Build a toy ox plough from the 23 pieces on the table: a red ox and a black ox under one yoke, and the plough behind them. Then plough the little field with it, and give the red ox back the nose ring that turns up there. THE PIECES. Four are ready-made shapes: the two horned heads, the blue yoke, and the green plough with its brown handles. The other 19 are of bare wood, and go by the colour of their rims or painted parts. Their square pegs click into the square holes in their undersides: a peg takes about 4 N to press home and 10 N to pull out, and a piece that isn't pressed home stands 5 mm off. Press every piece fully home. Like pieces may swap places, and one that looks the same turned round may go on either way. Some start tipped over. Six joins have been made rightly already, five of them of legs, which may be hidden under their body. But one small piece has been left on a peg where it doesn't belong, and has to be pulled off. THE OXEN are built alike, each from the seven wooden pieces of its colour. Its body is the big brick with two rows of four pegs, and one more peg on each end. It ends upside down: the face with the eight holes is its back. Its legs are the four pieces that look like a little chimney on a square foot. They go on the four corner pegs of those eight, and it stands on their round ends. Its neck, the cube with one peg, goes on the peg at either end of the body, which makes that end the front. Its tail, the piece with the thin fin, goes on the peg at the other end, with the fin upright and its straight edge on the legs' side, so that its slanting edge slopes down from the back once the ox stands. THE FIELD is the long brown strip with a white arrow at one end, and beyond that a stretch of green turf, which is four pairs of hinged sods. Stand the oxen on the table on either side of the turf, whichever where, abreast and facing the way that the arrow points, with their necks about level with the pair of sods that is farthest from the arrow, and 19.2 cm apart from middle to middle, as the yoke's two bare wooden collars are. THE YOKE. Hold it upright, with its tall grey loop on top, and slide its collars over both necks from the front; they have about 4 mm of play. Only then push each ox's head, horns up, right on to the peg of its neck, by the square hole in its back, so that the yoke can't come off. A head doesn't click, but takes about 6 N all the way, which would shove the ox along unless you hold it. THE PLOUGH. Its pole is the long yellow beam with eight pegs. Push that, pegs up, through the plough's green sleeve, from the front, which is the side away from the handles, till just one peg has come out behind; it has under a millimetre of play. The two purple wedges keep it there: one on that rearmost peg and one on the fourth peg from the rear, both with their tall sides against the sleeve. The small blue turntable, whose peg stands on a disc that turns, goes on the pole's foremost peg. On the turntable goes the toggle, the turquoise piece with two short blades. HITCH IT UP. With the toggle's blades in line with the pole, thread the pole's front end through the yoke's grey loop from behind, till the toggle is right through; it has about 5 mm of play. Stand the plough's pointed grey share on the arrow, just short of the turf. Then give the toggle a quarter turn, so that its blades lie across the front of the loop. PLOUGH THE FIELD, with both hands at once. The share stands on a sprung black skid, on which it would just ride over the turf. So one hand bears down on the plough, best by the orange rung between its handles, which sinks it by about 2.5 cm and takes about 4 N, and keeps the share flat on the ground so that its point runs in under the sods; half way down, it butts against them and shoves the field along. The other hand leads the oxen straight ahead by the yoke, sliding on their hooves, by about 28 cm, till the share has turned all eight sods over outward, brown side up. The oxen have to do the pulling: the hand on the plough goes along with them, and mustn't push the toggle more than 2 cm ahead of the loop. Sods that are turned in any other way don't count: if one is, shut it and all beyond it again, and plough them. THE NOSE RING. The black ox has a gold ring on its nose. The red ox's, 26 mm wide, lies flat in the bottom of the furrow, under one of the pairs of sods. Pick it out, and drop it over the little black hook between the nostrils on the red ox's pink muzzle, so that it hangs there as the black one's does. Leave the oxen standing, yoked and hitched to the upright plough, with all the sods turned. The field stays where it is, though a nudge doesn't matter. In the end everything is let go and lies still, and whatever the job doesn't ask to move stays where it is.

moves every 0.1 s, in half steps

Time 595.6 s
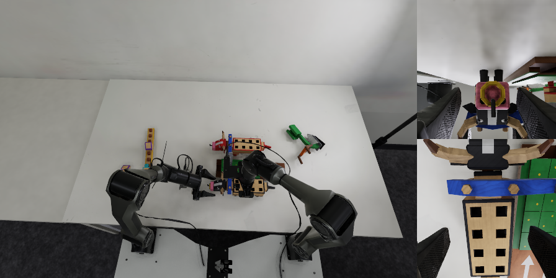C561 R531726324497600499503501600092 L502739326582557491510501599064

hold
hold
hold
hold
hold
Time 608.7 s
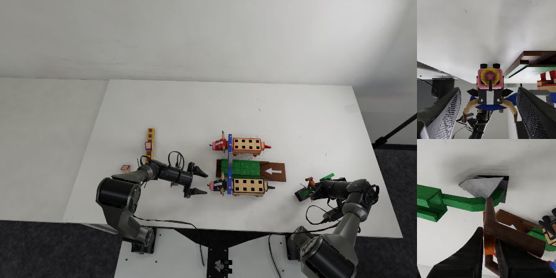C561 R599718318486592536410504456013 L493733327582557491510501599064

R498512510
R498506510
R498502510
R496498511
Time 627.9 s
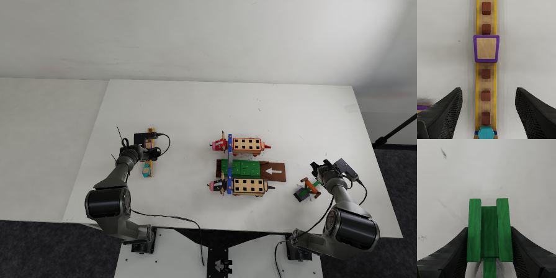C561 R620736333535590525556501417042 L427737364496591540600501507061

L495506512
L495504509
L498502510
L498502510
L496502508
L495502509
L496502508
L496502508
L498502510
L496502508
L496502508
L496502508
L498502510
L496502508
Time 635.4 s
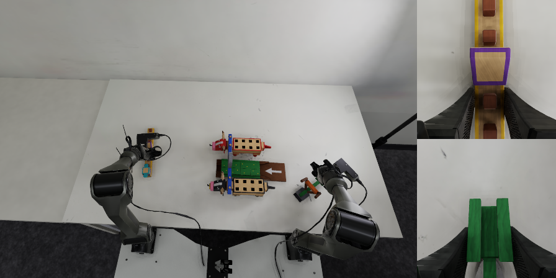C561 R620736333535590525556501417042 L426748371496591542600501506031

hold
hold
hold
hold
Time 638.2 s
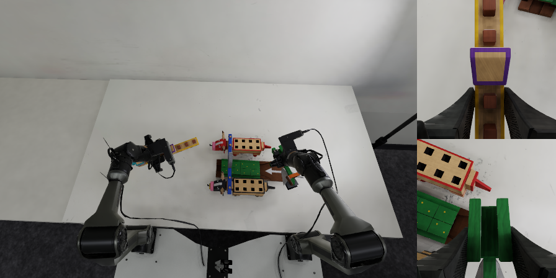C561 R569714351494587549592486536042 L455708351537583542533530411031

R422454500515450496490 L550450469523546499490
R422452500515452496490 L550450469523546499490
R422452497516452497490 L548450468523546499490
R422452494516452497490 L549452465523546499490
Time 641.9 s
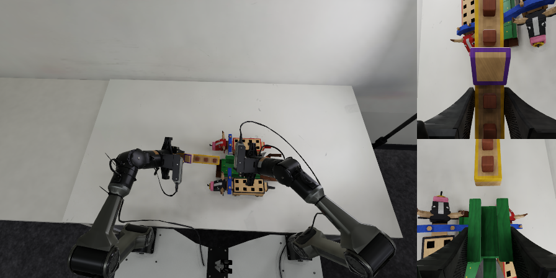C561 R521694336448574542505453588042 L473695340554575539493550414031

R493482498504498505490
R493482498
R493482498
R493482498
R493482498
R493482498
R493482498
R493482498
R493486498
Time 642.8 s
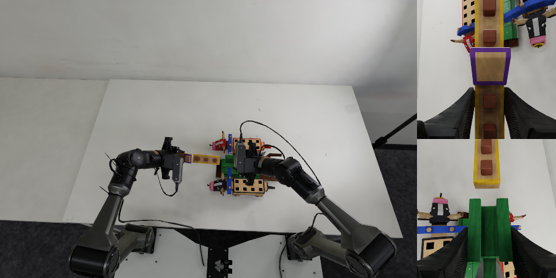C561 R520693336447573543505453588042 L473695340554574539493550414031

R496490498
R499494498
R500496500
hold
hold
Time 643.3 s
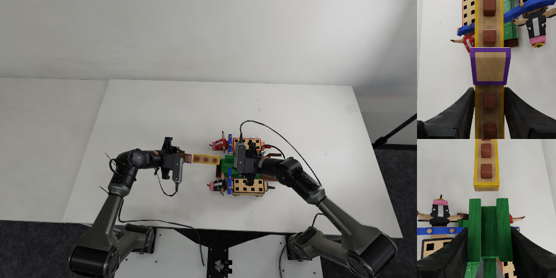C561 R520692335446573543505452588042 L473695340554574539493550414031

hold
L504504502
L511506504
L509506505
L512506505
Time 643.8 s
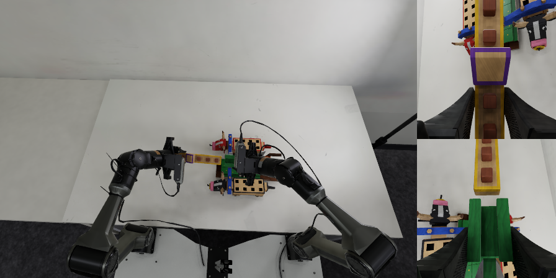C561 R520692335446572543505452588042 L475695340555574539493551414031

L512508505
L509508505
L502510506
L497510505
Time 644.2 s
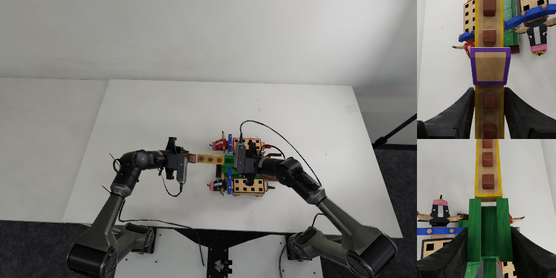C561 R520692335446572543505452588042 L477695340556573539494551414031

L495510507
L494510505
L494510505
L494510505
L494510505
L494510505
L495508507
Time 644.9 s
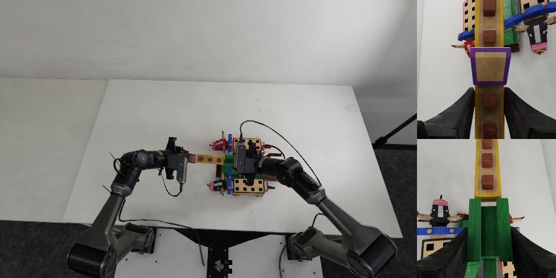C561 R520692335446572543505452588042 L477695340555574539493551414031

L497506505
L497504503
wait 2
L503500500
L507500502
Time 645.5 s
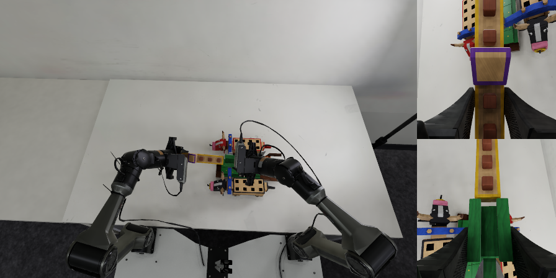C561 R520692335446572543505452588042 L477696340555574539493550414031

L508500501
L511498501
L511498501
L511498501
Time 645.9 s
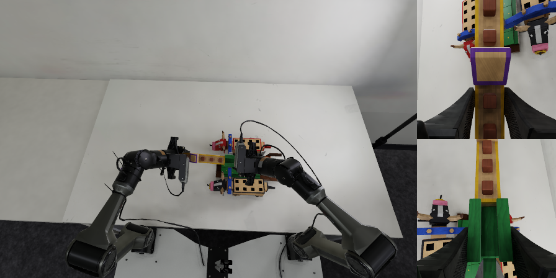C561 R520692336446572543505452588042 L478696340554574539493550414031

L512498498
L514498498
L516500497
R496498498 L519500497
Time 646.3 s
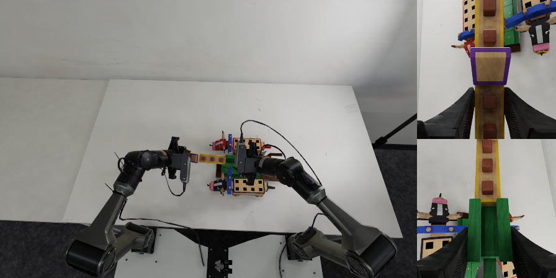C561 R521692336447573543505452588042 L479695340553575540493551414031

R494498499 L516500497
R493498498 L513500497
R493498498 L513500497
R493498498 L513500497
R493498498 L513500497
R492498496 L513500497
R492498496 L513500497
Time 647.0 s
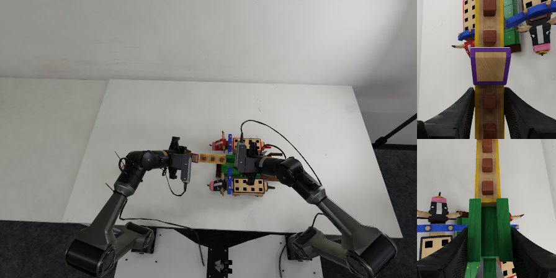C561 R521692336447573543505452587042 L479696341553575540493551414031

R492498496 L512500495
R492496496 L510498497
R490496498 L507498496
R490496498 L506498498
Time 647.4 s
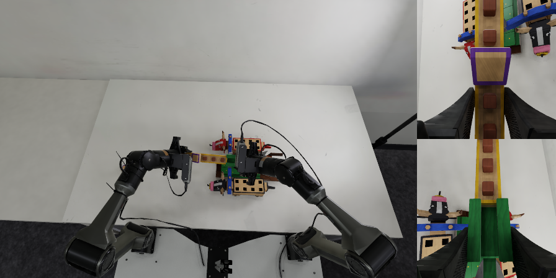C561 R521692336448573543505452588042 L480695341553575540493551414031

R489496496 L506500498
R490494498 L503500497
R497496503 L496500501
R498496504 L491500502
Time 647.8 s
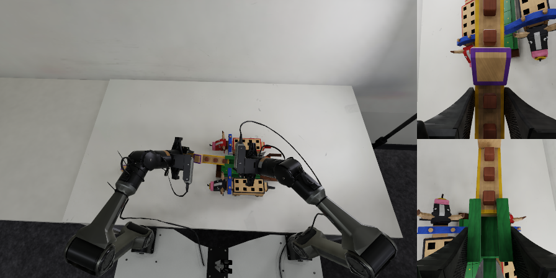C561 R520692335446573542504452588042 L482695340555574538492550414031

R498496504 L491500502
R498496504 L493500504
R499496506 L491500502
R498496504 L491500502
R500498503 L491500502
R501498504 L491500502
R501498504 L491500502
R501498504 L491500502
R501498504 L498502501500498497490
R501498504 L504504499
R500498503 L510504497500496497490
L512504495
L509504495
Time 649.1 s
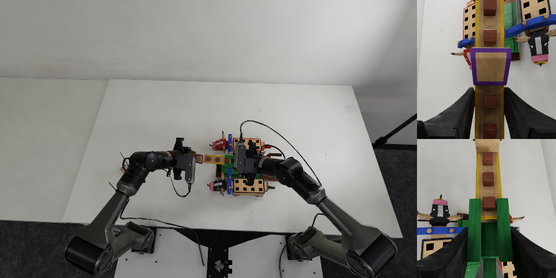C561 R520692335446572543505452587042 L484695340556573539495550414031

L510502497
L513502494502500499490
L516502494
L515502496
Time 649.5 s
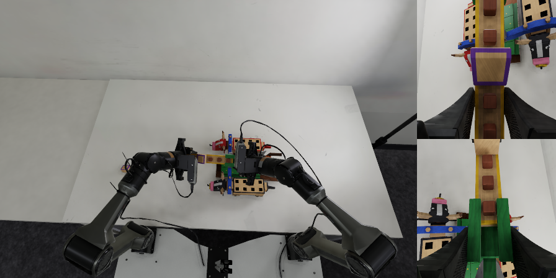C561 R521692336447573543504451587042 L485695339555573540496550414031

L509502495
L507502496
L505502496
L505502496
L505502496
L505502496
L505502496
L505502496
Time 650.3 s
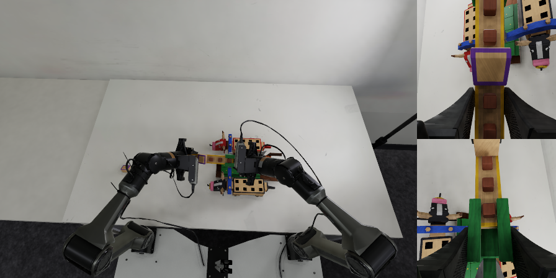C561 R521692336447573543504451587042 L486696339555573540496550414031

L505500496
L503500497
L503500497
L503500497
L503500497
L503500497
L503500497
L503500497
L503500497
L513500500
L520500502502504499490
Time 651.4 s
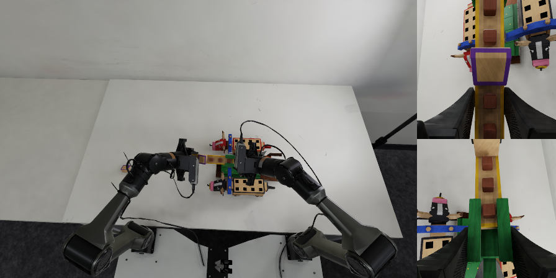C561 R521692336447573543504452587042 L486696339555573540496550414031

L530498501
R497496500 L537496501
R497496503 L544492500
R497494503 L546488499
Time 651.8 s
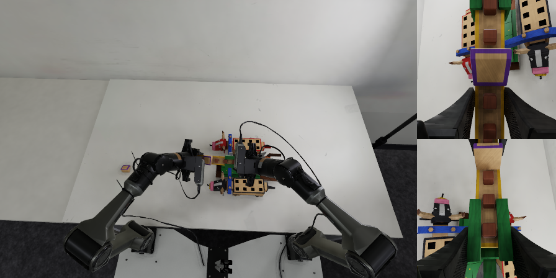C561 R520692335446573542504452588042 L492696338556573539494550414031

R501496504 L541488500
R502496506 L536488499
R504496507 L530490501
R505496509 L517492504
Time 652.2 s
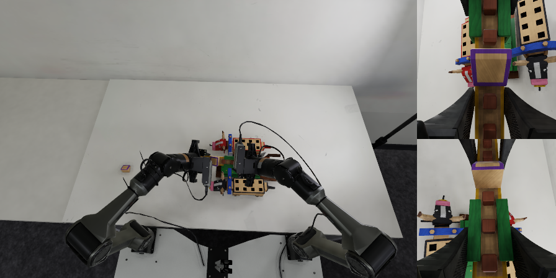C561 R519692334446573542504453588042 L497695337556573538494550413031

R506498508 L515494506
R506498508 L515494506
R506498508 L518492506
R508498509 L518492506
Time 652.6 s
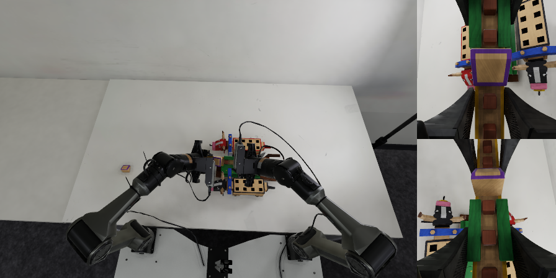C561 R519692334446573541504453588042 L500695336556573538494550413031

R508496509 L516494507
R508496509 L510494509
R508496509 L506496508
R508496509 L503496510
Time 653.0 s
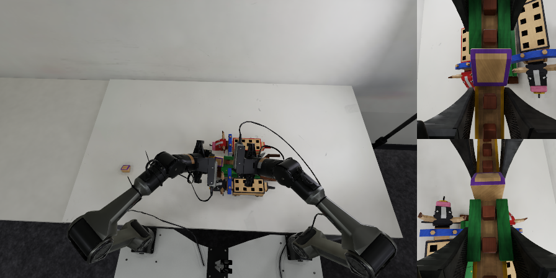C561 R519692334445573541505453588042 L501695336556573538494550413031

R508498509 L503496510
R508496509 L503496510
R508496509 L503496510
R508498509 L503496510
R506498508 L504496507
R505498506 L502496506
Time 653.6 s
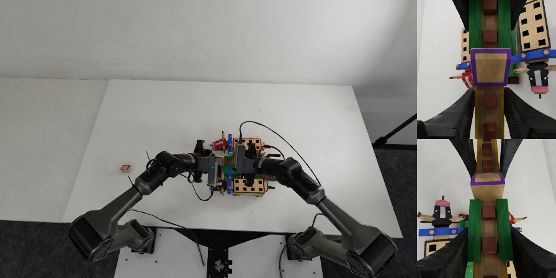C561 R520692335446573542505453588042 L501695337556573539494550414031

R505498506 L501496504
R505498506 L501498504
R505498506 L501498504
R505498506 L501498504
R504498505 L501498504
R504498505 L500498503
R504498505
R505498503
R505498503
R504498505
R504498505
R505498503
R504498502
R504500502
R504500502
R504498502
R501498502 L503496500500500497490
R498498501502500499490 L507494499499502496490
R496496501501498502490 L510492497501502494490
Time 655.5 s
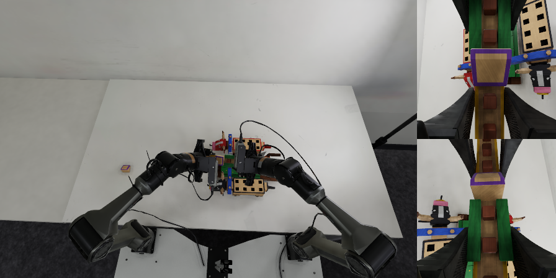C561 R520692335446573543505452588042 L501694337556573539494551414031

R493498501 L513492497499502493490
R493496501 L515490496499502493490
R492496499 L516490494499502493490
R490496500 L516490494499502493490
R492496499 L516490494499502493490
R492496499 L516490494499502493490
R492496499 L516490494499502493490
R492496499 L516490494499502493490
R492496499 L516490494499502493490
R492496499 L516490494499502493490
R492496499 L516490494499502493490
R492496499 L516490494499502493490
R492496499 L516490494499502493490
R496498501 L507496496499500496490
R500500500500500500490 L502500499499500498490
R501500502 L502502499
R504500502502500499490 L497504500500500500490
R507502502 L493508501500500503490
R510502502502500496490 L491510502
R508502501 L491510502
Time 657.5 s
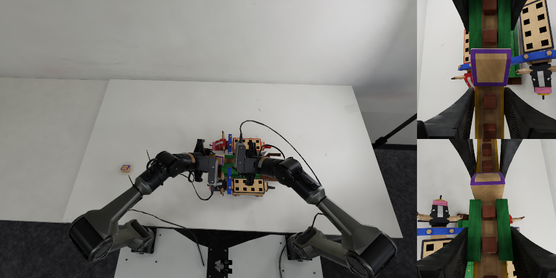C561 R520692336446572543505452588042 L502694338557572540494551414031

R508502501 L491510502
R506502501 L494506499
R502500499500500500490 L499502498497500500490
hold
L499504498
L499504498
L499504498
L499504498
L499504498
L499504498
hold
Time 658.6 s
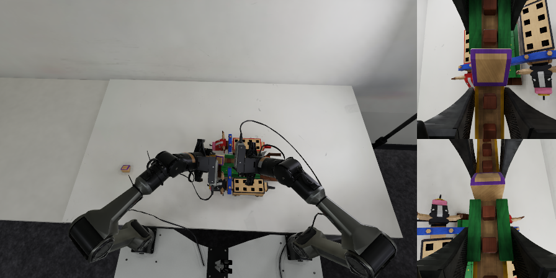C561 R520692336446573543505452587042 L502694338557572540495551414031

L499502498
hold
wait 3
L499502498500500500530
L499502498500500500530
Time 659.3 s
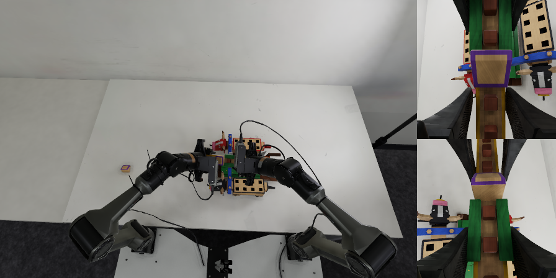C561 R519691335445572543505452588042 L502694338557572539495551414046

L497502500500500500524
R508504506 L495502497500500503505
R508506506 L493502495
R508506506 L493502495
R508506506 L493502495
R508506506 L493502495
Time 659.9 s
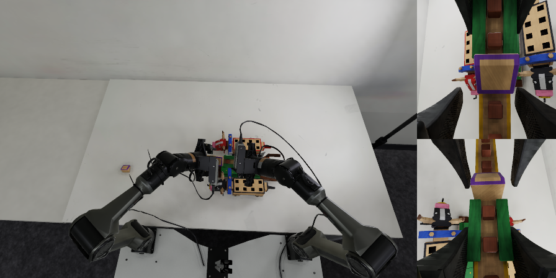C561 R519691335445572542505453588042 L503694338558571539495551414060

R508506506 L492502496
R508506506 L492502496
R508506506 L493502495
R505506506 L493502495
R505506506 L495502497
R507506505 L493502495
R508506506 L492502496
R508506506 L493502498
R508506506 L493502495
R508506506 L493502495
R508506506 L493502498
R505506506 L492502496
R505506506 L476480484
R505504506 L461458472
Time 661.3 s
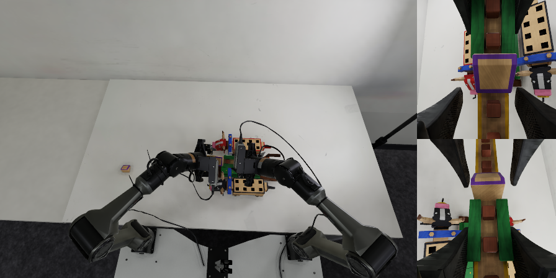C561 R519691335445572542505453588042 L502693337558572539495551414060

R505506506 L463458474501500502500
R505504506 L457450470507498496500
R507506505 L453444469512496493500
R507506505 L451440466514496491500
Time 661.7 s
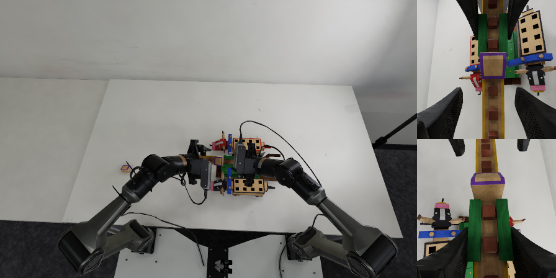C561 R519691335445572542505453588042 L497683332561567542497555417060

R505506506 L443444466514494491500
R505506506 L438446466514490488500
R505504506 L435448466515488487500
R507506505 L427462480511478488500
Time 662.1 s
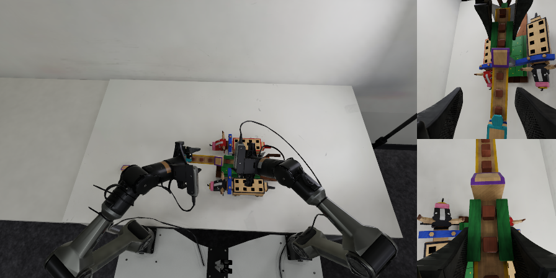C561 R519691335445572542505453588042 L488672328564557552506564423060

R505506506 L418476498505466488500
R505506506 L416504521494458492500
R505506506 L417524538486454496500
R507506505 L441526529487468500500
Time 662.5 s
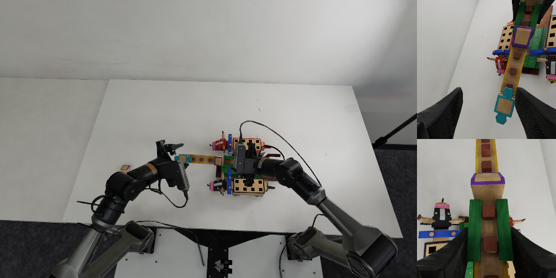C561 R519691335445572542505453588042 L477670332555554564526562426060

R507506505 L443532529486470502500
R505506506 L438538535483466501500
R505504506 L449532527486472502500
R505504506 L446540529483470501500
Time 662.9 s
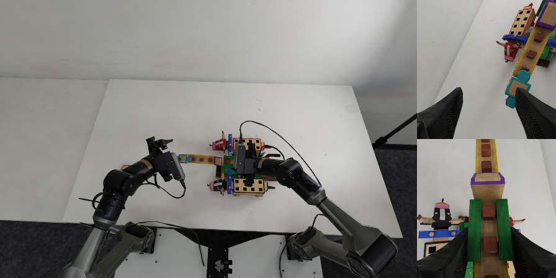C561 R519691335445572542505453588042 L469673338545557569539557428060

R505504506 L434544534480464501500
R507506505 L444540526483470501500
R505504506 L440542524480468501500
R504504505 L432546525479464499500
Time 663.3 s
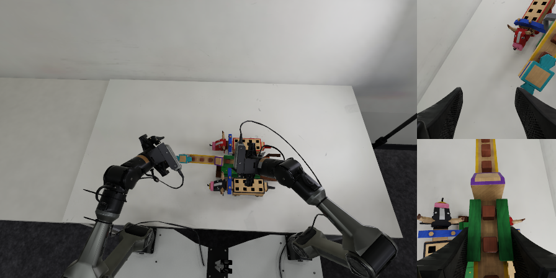C561 R519691335445572542505452588042 L461678344534562571552550431060

R504504505 L443540519483470501500
R504504505 L437540516482470500500
R503504503 L428544516480466498500
R503504503 L439538511483470498500
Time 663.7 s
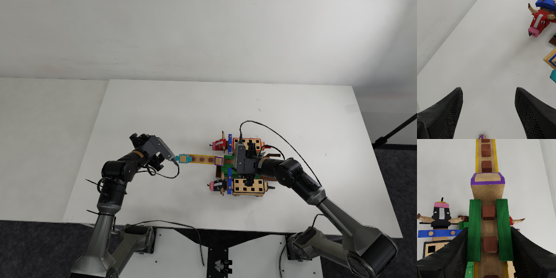C561 R519691335445572542505452588042 L451683348522567571565544438060

R503504503 L438540507482468497500
R503504503 L428544508482464497500
R503504503 L439536504485470497500
R503504503 L435540500485470497500
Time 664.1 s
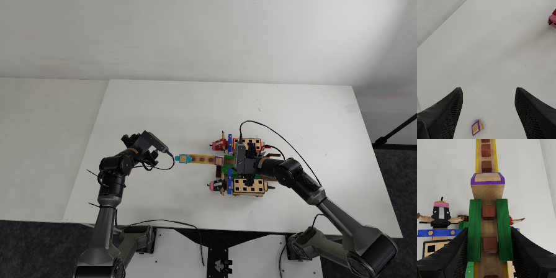C561 R519691335445572543505452588042 L442688351513572568576537446060

R503504503 L426542499482466497500
R503504503 L439536496485470497500
R503504503 L435538491483468496500
R503504503 L426542489482464494500
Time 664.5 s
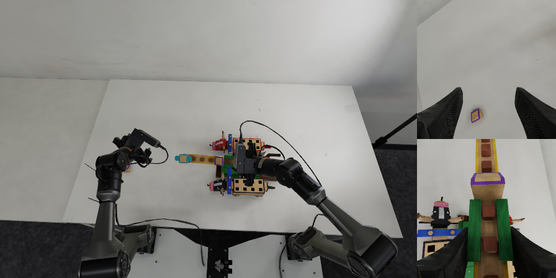C561 R519691335445572543505452588042 L433692353504576565585532458060

R501504502 L439538489483470496500
R475488505497496503490 L444538486483474496500
R448474509495490507490 L445538484483474496500
R428462510495486509490 L439540480482472494500
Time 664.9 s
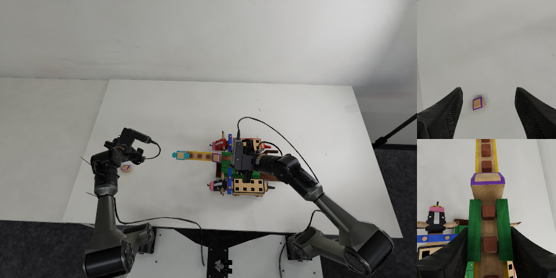C561 R516688338443571542505452587042 L423697353497580560592526470060

R443472500494488508490 L456532482486478496500
R438480491491486505490 L458534480485478497500
R429484489487486503490 L454540479483476496500
R414480488484484503490 L445546478481474493500
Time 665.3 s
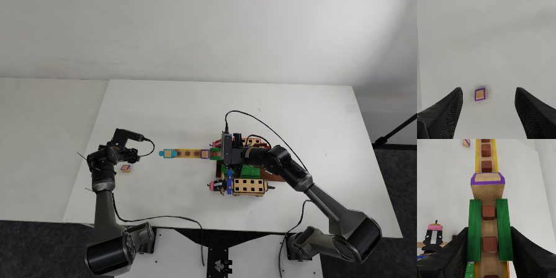C561 R505684339438570537500454589042 L416701352492584554596522481060

R436486488485488504490 L459538479483480496500
R436498486483488501490 L462544479482482494500
R426508483482488500490 L459550482480480491500
R412512482479486499490 L453560481477478491500
